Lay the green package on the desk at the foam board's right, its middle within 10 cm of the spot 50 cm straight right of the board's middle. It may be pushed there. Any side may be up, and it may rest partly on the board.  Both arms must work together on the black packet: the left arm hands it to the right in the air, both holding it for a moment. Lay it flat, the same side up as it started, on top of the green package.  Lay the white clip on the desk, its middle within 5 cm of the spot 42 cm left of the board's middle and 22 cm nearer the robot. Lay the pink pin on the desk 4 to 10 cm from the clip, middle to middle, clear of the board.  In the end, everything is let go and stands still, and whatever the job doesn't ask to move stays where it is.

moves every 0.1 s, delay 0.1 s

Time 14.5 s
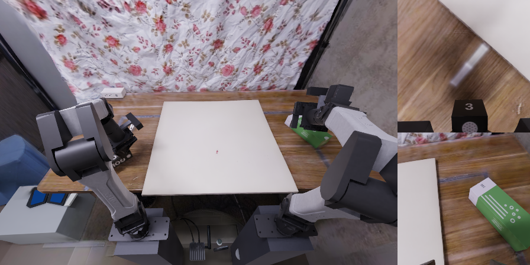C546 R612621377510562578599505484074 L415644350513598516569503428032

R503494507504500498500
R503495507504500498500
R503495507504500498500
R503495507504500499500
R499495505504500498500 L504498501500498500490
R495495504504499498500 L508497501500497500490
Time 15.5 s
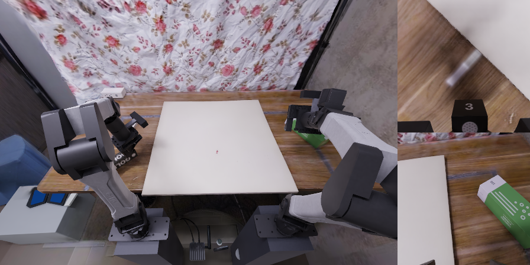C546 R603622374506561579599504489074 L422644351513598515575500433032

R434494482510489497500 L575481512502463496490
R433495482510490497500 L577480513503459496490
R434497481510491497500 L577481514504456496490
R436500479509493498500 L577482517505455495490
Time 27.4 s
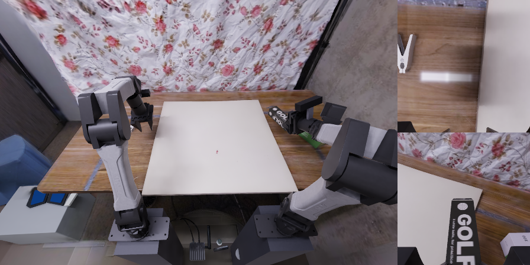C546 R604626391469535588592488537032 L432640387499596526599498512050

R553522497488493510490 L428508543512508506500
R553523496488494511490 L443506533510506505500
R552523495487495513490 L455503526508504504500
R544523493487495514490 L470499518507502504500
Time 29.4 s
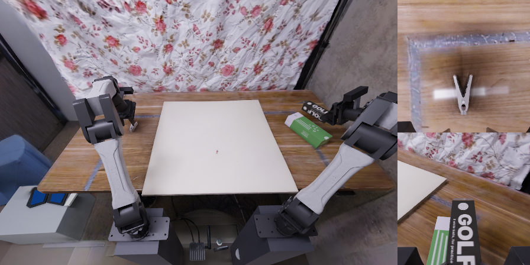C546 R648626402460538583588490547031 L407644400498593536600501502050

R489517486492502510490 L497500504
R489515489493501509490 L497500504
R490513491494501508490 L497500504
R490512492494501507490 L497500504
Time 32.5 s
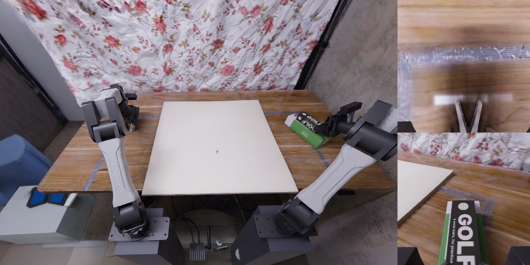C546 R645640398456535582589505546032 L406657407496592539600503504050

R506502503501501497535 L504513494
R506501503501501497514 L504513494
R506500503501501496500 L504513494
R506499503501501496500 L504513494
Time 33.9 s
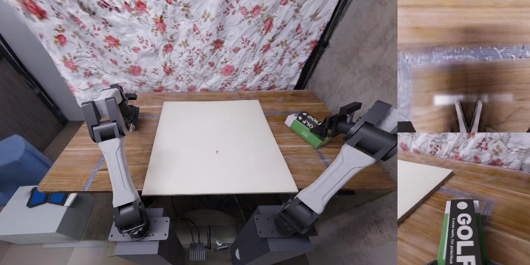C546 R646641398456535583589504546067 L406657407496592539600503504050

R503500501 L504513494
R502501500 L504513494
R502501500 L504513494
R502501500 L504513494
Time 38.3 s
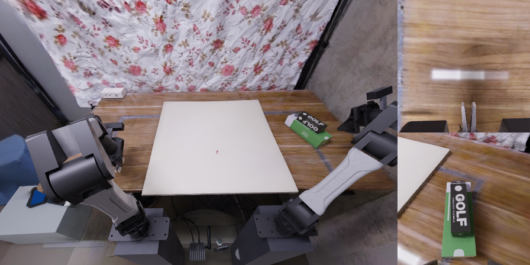C546 R656623380463560571590504543067 L415650339494594532599502510016

R497495496 L505519486505506501490
R497495496 L502512498506506501490
R497494496 L500507504507505501490
R497494496 L501503504506504501490
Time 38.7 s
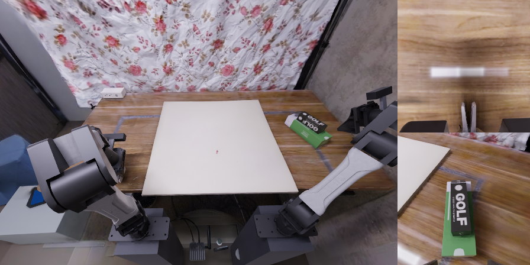C546 R656623380463560571590504543067 L416657333495594532600503507016

R497494496 L503503501504503500490
R497494496 L505503498503503499490
R497494496 L506502497502503499490
R498494497 L507502496502503498521
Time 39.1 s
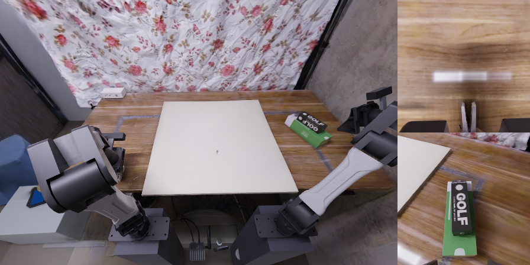C546 R656623380463560571590505544067 L414657335493593535600504507016

R499494498 L507502496502503498521
R499494498 L507502495501503498520
R499495498 L507502495501503498500
R499495498 L507502495501503498500
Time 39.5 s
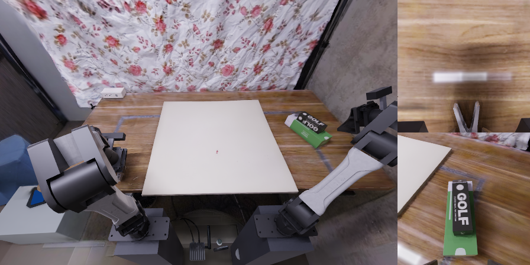C546 R656623380463560570590505544067 L414657335494593536600504507036

R499495498 L507502495501503498500
R499495498 L507502495501503498500
R499495498 L507502495501503498500
R499495498 L506498495
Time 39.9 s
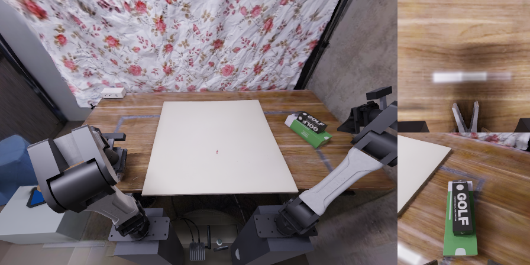C546 R656622380463560570590505544067 L415657335495593536600503506036

R499495498 L504493496
R499496498 L510482496
R500497499 L515470497
R500497499 L534461502501502499500
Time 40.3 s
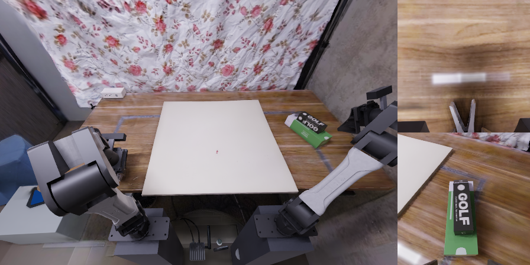C546 R655622379462561570589504544067 L416656334495593537600503504036

R500497499 L549455508501502498500
R500498499 L569463515501502497500
R500498499 L580473516499499497500
R500498499 L588485516498497497500
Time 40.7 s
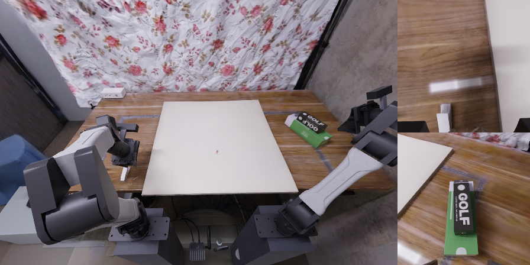C546 R655622379462561570589504545067 L433646339502591542600502493036

R500498499 L588490517499494497500
R500498499 L585490522501491498500
R500498499 L584492528502490499500
R500498499 L586492535504490499500
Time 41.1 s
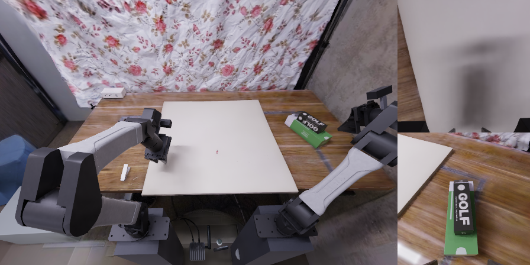C546 R656622379462561570589504545067 L468645343509593536598498482036

R500498500 L588491539507491498500
R500498500 L590491541508491497500
R499498500 L591491540508492497500
R499498500 L585492538507493497500
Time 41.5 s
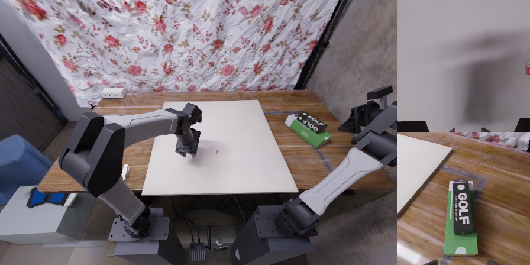C546 R656622379462561570589504544067 L497645353510592538598497481036

R499498500 L579492534507494497500
R499498500 L559493526505494498500
R499498500 L543495519504495499500
L522497510502495501500
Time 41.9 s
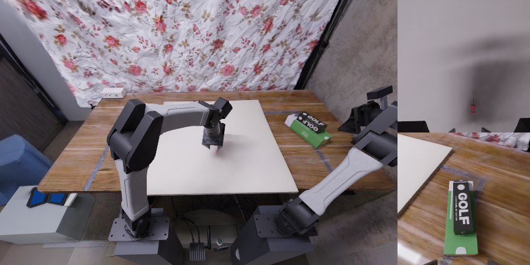C546 R656622379462561570589504544067 L520643362515589543598493480036

R499498500 L509499505500495502500
L501500502499496503500
R499498500 L500500500499496503500
R499498500 L500500500499497503500
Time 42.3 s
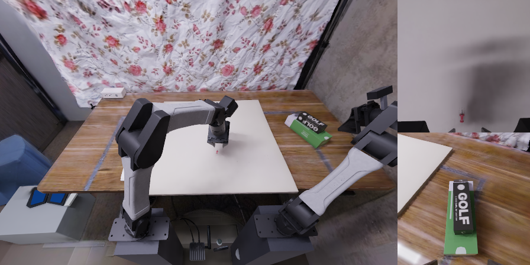C546 R656622379462561570589504544067 L522643363515589544598493482036

L499500500500497503500
L500500500500497503500
L500500501500497503500
L500500500500497503500
L500500500500497503500
L500500500500497503500
L500500500499497503500
L500500500499498503500
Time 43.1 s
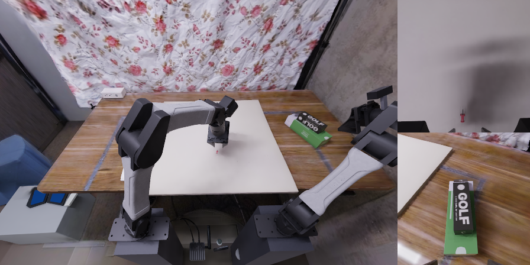C546 R656622379462561570589504544067 L522643363513589544598493483036

L501500500500498502500
hold
hold
hold
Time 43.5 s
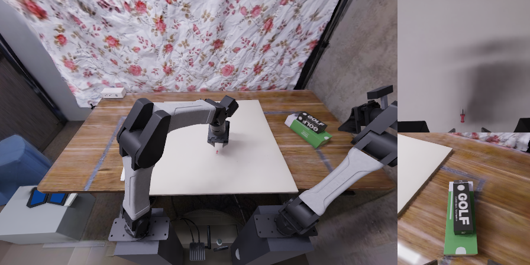C546 R656621379463561570590504544067 L522643363513589544598494484036

hold
hold
hold
hold
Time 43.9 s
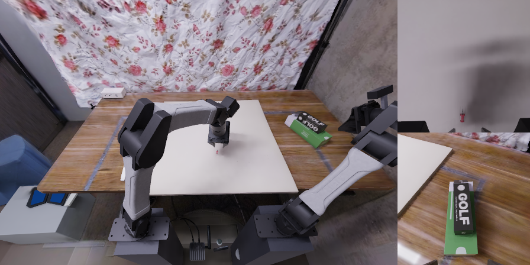C546 R656621379463561570590504544067 L522643363511589544599495485036

hold
hold
L500504500499501501500
L501507499
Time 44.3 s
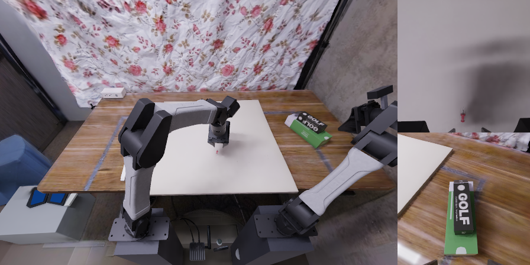C546 R656621379463561570590504544067 L522643363511589544599495485036

L502517497496501503500
L504526496495502505500
L503530495494502506500
L501530494494502506500
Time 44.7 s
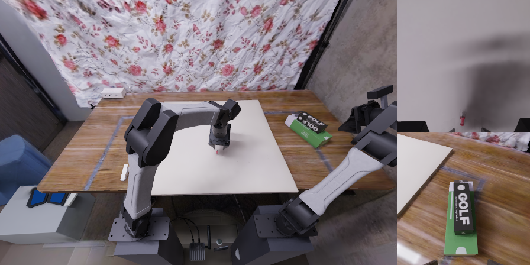C546 R656621379463561570590504544067 L523648363508591541599498484036

L499522495496501504500
L499515498497501503500
L499508499
L499508499
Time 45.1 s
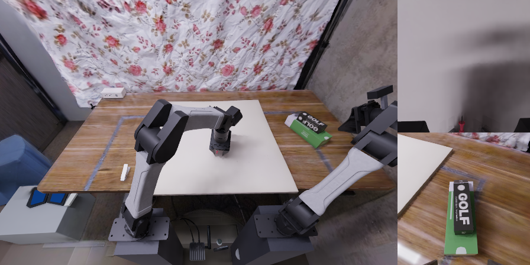C546 R656621379463561570590504544067 L523655361504593536599502484036

L499508499
L499507499
L499507499
L499507499
L499507499
L499507499
L499507499
L500507499
L500506499
L499506499
L499506499
L500506499
L500506499
L500506499
L500506499
L500506499
L500505499499500500464
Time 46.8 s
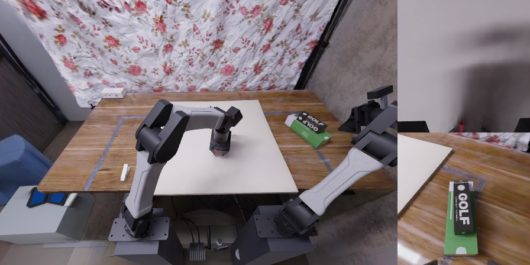C546 R656621379463561570590504544067 L523656361503593536599503484036

L499505499499500500464
L499506498499500501477
L498507497
L498506497
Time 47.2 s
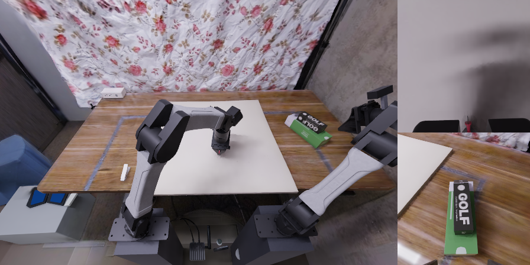C546 R656621379463561570590504544067 L523656362504593536599503484004

L498506497
L498505497
L498505497
L498505497
L498505497
L498505497
L498505497
L498505497
L498505497
L498502497
L498499497
L496487497
L494475496
L484462494499501501497
L473449493499502500497
L454445490500505499497
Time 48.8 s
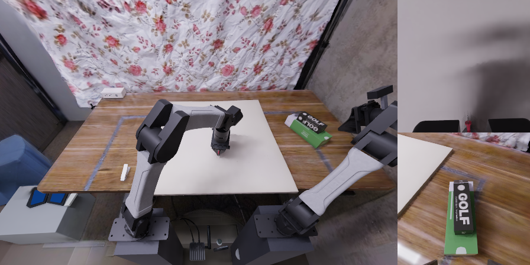C546 R656621379463561570590504544067 L521654360500594533598506483004

L439442490502506497497
L423453486502507497497
L417469482501509498497
L417482479500511498497
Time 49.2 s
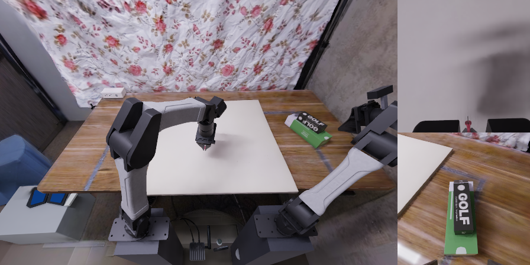C546 R656621379463561570590504544067 L499642358501594534598506481004

L421486481501512497497
L425485486504513496497
L428484490506514495497
L429485490507515495497
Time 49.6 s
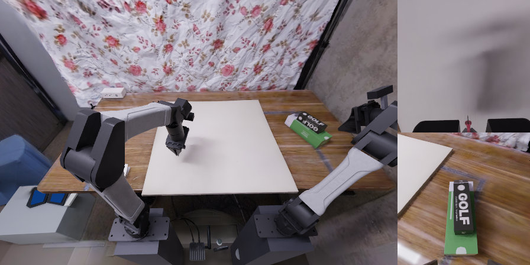C546 R656621379463561570590504544067 L474642351500596529597506478004

L428487490507516496497
L428488488506517497497
L427489486505518498497
L428490482504518498497
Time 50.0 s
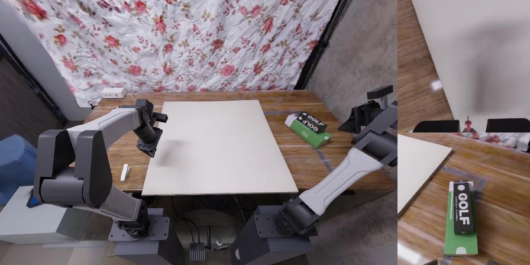C546 R656621379463561570590504544067 L444641348504595532596505473004

L429492478503519499497
L432495479503519499497
L435499482503520499497
L442510489503519499497
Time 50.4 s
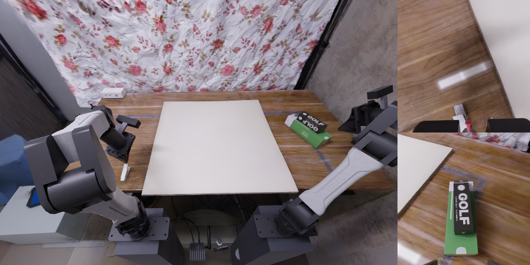C546 R656621379463561570590504544067 L421642340507595530594504467004

L448518495505518500497
L464524500506516500497
L471525507508514502497
L481520511509510503497
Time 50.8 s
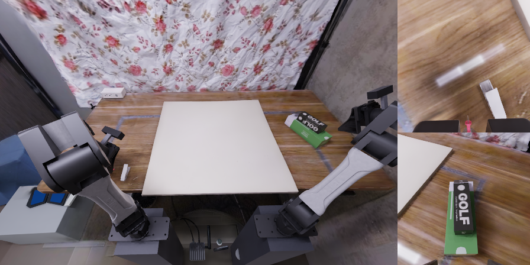C546 R656621379463561570590504544067 L406651334514596525590498457004

L489517510508507503497
L494510508507504502497
L495506507507503502497
L495502507507502502497
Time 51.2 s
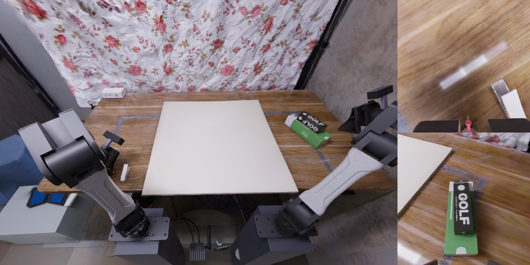C546 R656621379463561570590504544067 L403657335515595527588500452004

L496503507507502502497
L496503507506502502497
L496503507506502502497
L495503507506502502519
L495502507506502502519
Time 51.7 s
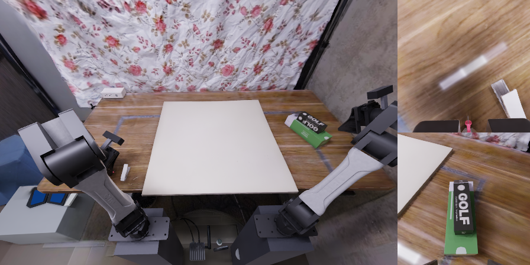C546 R656621379463561570590504544067 L403657335515595527588500452004

L495503507506502502517
L488503511508502506500
L488503511508502506500
L488503511508502506500
L488500511508502506500
L488497510508502506500
L487486509508502506500
L487475508508502506500
L485459504508502506500
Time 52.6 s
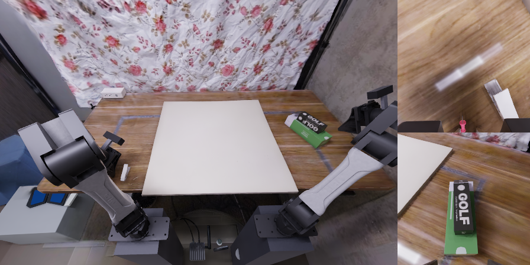C546 R656621379463561570590504544067 L405657334518595526588496452021

L483443501507502506500
L485435497507501505500
L491435492506501504500
L499451489504501502500
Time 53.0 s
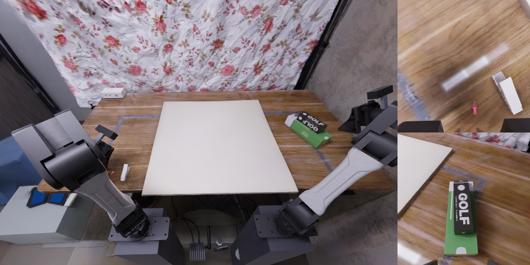C546 R656621379463561570590504544067 L398645335513594530587503452021

L505464489
L506475492
L505478495503502501500
L501478498504501502500
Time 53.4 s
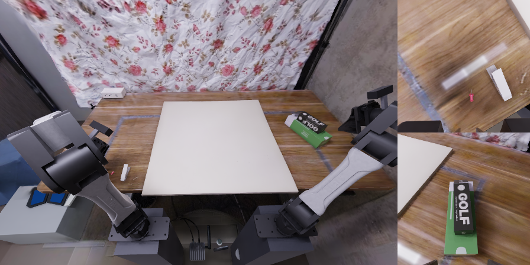C546 R656621379463561570590504544067 L399641332515595528587500451021

L499478500505501503500
L498479501505500503500
L498480501505500503500
L499480501505500503500
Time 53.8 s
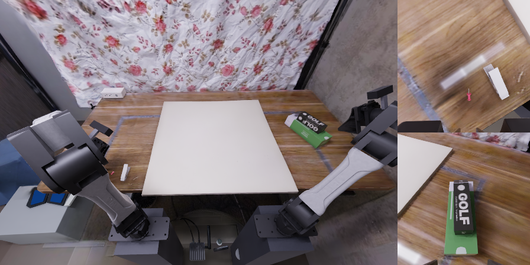C546 R656621379463561570590504544067 L400641332516595527587499450021

L499480501505500503500
L498480501505500503500
L498480501505500503500
L498480501505500504500
L498481501505500503500
L499481501505500503500
L499481501505500503500
L499481501505500503500
L498481501505500503500
L499481501505500503500
L498482501505500503500
L499484501505500503500
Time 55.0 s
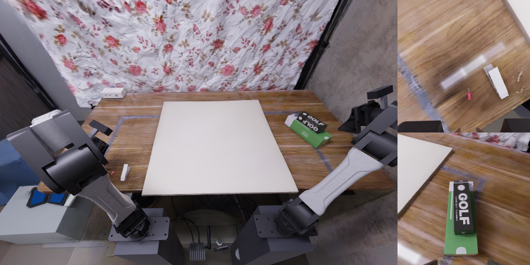C546 R656621379463561570590504544067 L400640332516595527587500451021

L499484501505500503500
L499484501505500503500
L499485501505500503500
L499485501505500503500
L499486501505500503500
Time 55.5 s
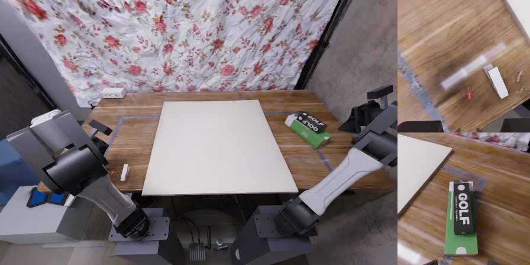C546 R656621379463561570590504544067 L399639332515595528587500451021

L499486501505500503500
L499486501504500502500
L500486501504500502500
L499486501504500502500
R500500502500501500506 L499486501504500502500
R499500504500503499506 L499486501504500502500
R497500510500510498500 L499487501504500503500
R496498516500516495500 L499487501504500503500
R495489527501523490500 L499488502504501502500
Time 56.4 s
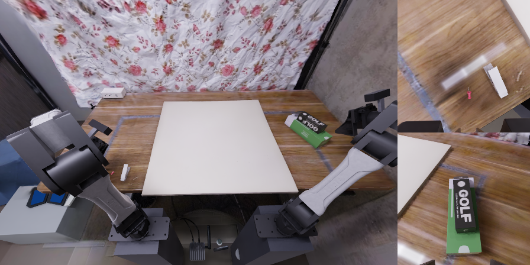C546 R654626378464562570591508540074 L399639332515595528587501451021

R498481538502529486500 L500489501504501502500
R502480543503535484500 L500490501503501501500
R507482543503540485500 L500491501503500501500
R509486541503543486500 L500491501503500501500
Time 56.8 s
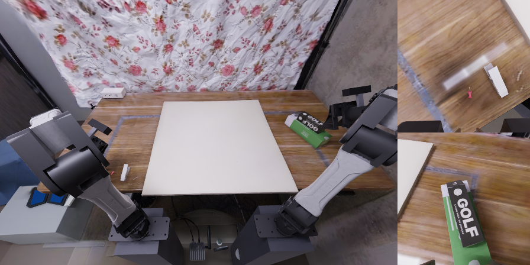C546 R647626386485567572598501519074 L399638332515595529587502450021

R510487538502545487500 L500491501503500501500
R507487535502546487500 L500491502503500501500
R505486532503547487500 L500491502503500501500
R503488529503547488500 L500491502503500501500
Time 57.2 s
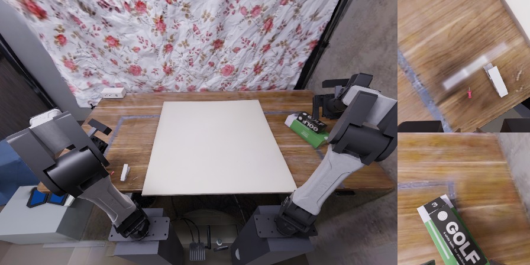C546 R644625397519570569598489484074 L399638332515595529587502450021

R503492527502547489500 L500491501503500501500
R504495528501547489500 L500492501503500501500
R503500526500546490500 L500492501503500501500
R498506518497542492500 L500493501503500501500
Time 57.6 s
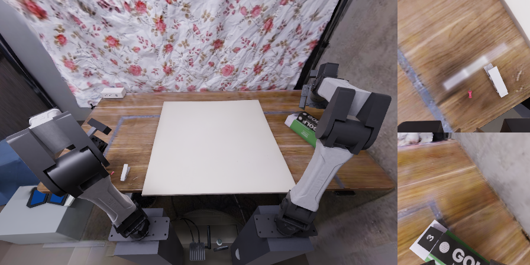C546 R642621407552564557583479448074 L399637332515594529587502451021

R495510511495538494500 L500493501503500501500
R496513502495530496500 L500493501503500502500
R497515496494523497500 L500493501
R499515490494516498500 L500494501
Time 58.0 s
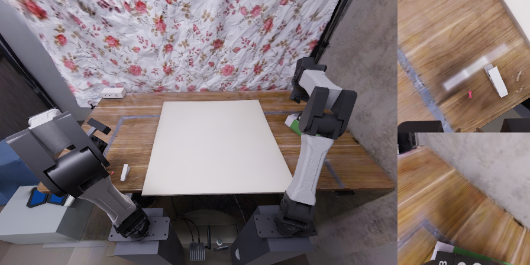C546 R639622414571560538561475425074 L399637332515594530587502451021

R500512492495510499500 L500495501
R499509493496506500500 L500496501
R498507496497503500500 L500496501
R498506500 L500496501
